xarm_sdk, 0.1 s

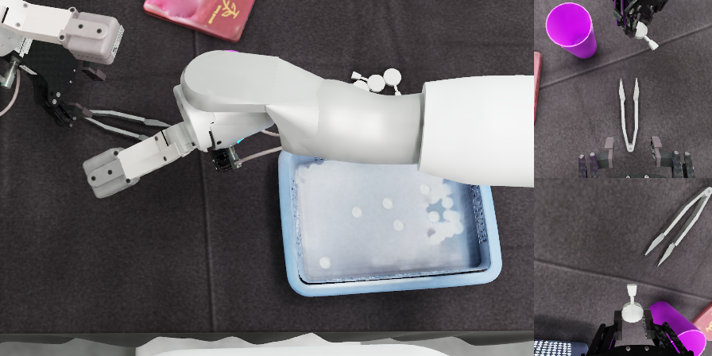R 380 66 78, 18 13 -97, 88 42 22, 25. L 432 220 104, -10 -40 -91, -97 24 0, 45. Camera 132 8 846, 25 -2 -97, 0 -100 2
right.set_servo_cartesian([379.7, 66.4, 77.9, 167.2, -2.0, 116.1])
right.set_gripper_position(288)
left.set_servo_cartesian([432.3, 219.7, 103.7, 179.8, -24.6, -104.0])
left.set_gripper_position(524)

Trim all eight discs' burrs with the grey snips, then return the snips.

right.set_servo_cartesian([389.1, 56.1, 107.2, 160.9, -2.7, 117.8])
right.set_gripper_position(226)
left.set_servo_cartesian([430.9, 218.1, 102.9, 179.7, -24.9, -103.7])
left.set_gripper_position(511)
